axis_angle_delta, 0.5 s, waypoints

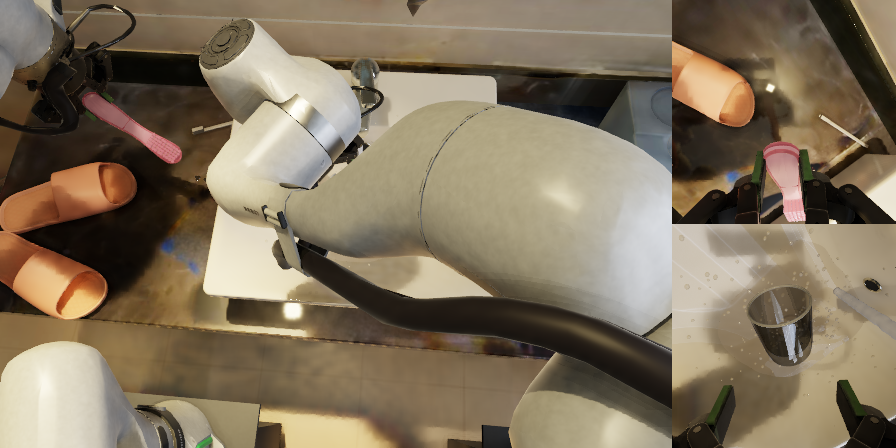R 408 58 169, -4 -29 -96, 77 -61 15, 91. L 502 445 236, 20 9 -98, 83 -55 11, 32. Camera 82 0 918, 34 7 -94, 9 -100 -4

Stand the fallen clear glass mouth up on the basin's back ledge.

right position: 0.2 1.4 -3.0; rotation: -0.61 0.20 0.77 9.1
left rotation: 0.69 0.20 0.69 0.2; gripper: 0.0
